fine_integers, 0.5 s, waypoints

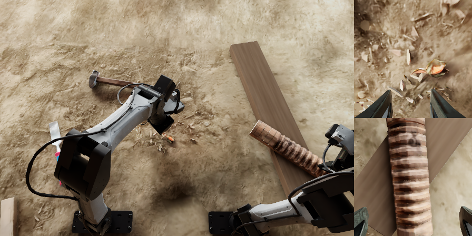R 197 -497 177, 24 27 -93, 75 -66 0, 96. L 334 36 79, 7 -11 -99, -73 -68 2, 41. Camera 27 -22 853, 40 0 -92, 1 -100 0
19695,-49717,17746,-26851,-12143,-5037,9588,33374,3595,7935,28109,-12283,1630,4123

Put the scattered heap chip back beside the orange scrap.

19720,-49721,17753,-26795,-12276,-5039,9676,29411,8831,14883,25794,-9622,6262,8434
